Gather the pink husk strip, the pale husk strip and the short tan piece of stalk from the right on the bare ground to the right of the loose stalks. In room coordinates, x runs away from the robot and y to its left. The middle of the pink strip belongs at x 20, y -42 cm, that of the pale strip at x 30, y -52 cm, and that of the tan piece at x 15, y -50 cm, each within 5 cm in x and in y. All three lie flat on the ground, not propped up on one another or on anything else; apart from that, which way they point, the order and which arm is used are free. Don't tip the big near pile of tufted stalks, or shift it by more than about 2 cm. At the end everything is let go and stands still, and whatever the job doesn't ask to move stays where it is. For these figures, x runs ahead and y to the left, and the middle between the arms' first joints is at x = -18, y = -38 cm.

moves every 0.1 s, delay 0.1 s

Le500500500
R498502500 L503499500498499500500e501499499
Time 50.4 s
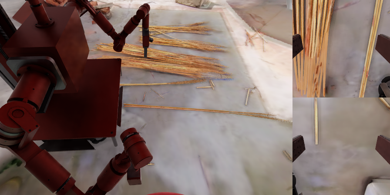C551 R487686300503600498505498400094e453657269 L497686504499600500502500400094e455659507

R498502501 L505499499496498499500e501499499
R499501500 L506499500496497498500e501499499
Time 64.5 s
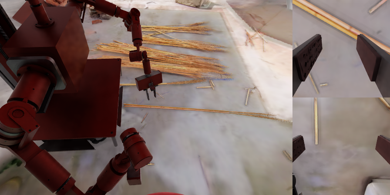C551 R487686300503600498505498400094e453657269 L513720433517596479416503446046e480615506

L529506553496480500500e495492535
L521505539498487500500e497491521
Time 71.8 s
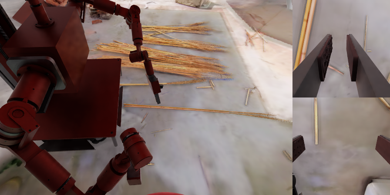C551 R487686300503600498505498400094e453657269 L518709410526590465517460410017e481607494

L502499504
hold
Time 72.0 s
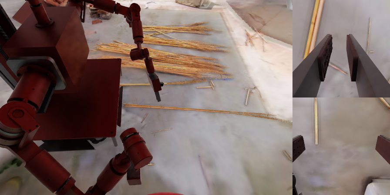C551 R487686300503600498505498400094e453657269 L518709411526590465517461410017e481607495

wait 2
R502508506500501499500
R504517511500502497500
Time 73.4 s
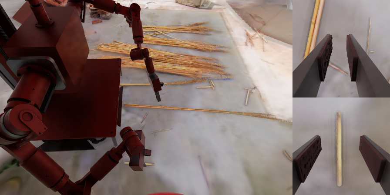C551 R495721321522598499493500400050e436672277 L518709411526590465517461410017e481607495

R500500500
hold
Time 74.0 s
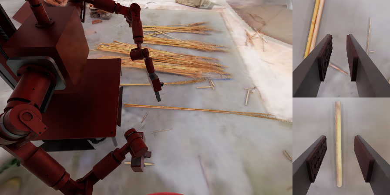C551 R493729321511599498493499400030e437672279 L518709411526590465517461410017e481607495

R497521501501499504500
R499513501
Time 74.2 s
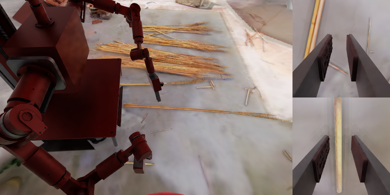C551 R493733321508600499493500400028e437672280 L518709411526590465517461410017e481607495

R499509500
R499506500
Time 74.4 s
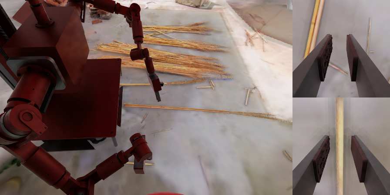C551 R493735321508600500494500400027e436673280 L518709411526590465517461410017e481607495

R500504500
R500504500
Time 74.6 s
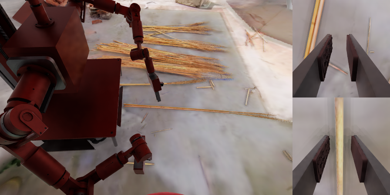C551 R493736321508600500494500400027e436673280 L518709411526590465517461410017e481607495

R500502501
hold
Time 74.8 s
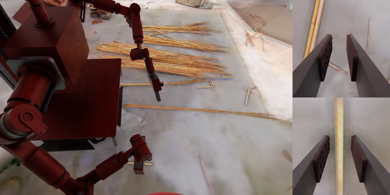C551 R493737322508600500494500400027e436673280 L518709411526590465517461410017e481607495

hold
hold
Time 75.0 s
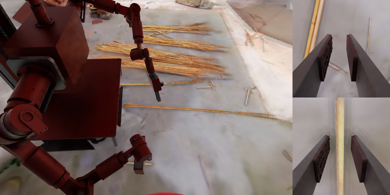C551 R493737322508600500494500400027e436673280 L518709411526590465517461410017e481607495

hold
R500500500500500500495
R500500500500500500495
R500500500500500500493
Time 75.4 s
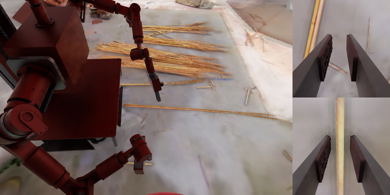C551 R493737322508600500494500400023e436673280 L518709411526590465517461410017e481607495

R500500500500500500493
R500500500500500500493
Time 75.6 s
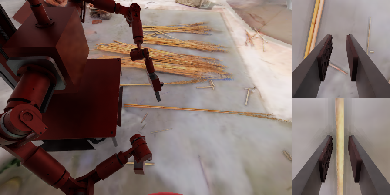C551 R493737322508600500494500400017e436673280 L518709411526590465517461410017e481607495

R500500500500500500493
R500500499500500500494
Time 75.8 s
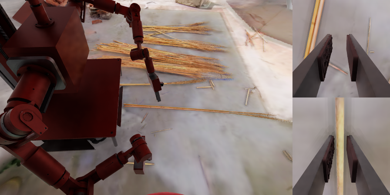C551 R493737322508600500494500400013e436673280 L518709411526590465517461410017e481607495

R500500500500500500495
R500500500500500500495
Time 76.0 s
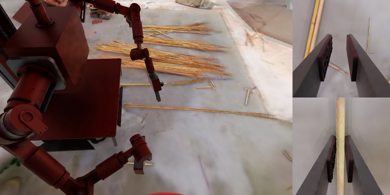C551 R493737322508600500494500400009e436673280 L518709411526590465517461410017e481607495

R500500500500500500495
R500500500500500500495
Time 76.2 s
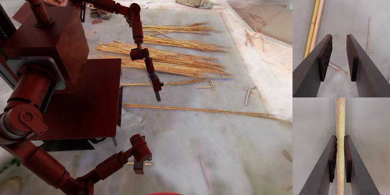C551 R493737322508600500494500400008e436673280 L518709411526590465517461410017e481607495

R500500500500500500495
R500500500500500500507
hold
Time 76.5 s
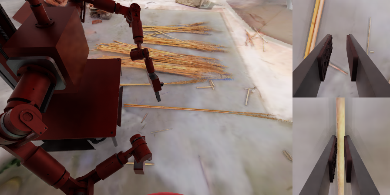C551 R493737322508600500494500400009e436673280 L518709411526590465517461410017e481607495

hold
hold
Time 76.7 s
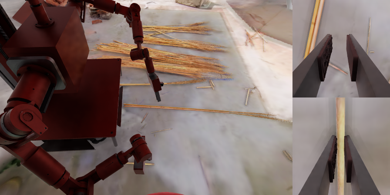C551 R493737322508600500494500400009e436673280 L518709411526590465517461410017e481607495

hold
R499490505
R498480511
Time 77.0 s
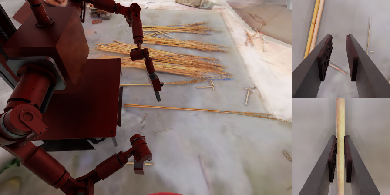C551 R492736322507600499494499400009e437673281 L518709411526590465517461410017e481607495

R496475524502487500500
R494473534503475500500
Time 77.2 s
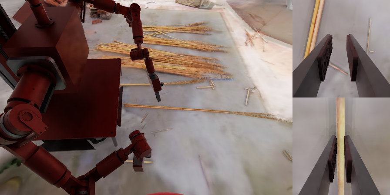C551 R491729329508600502507502400009e440672283 L518709411526590465517461410017e481607495

R494480538504470501500
R493487538504468501500
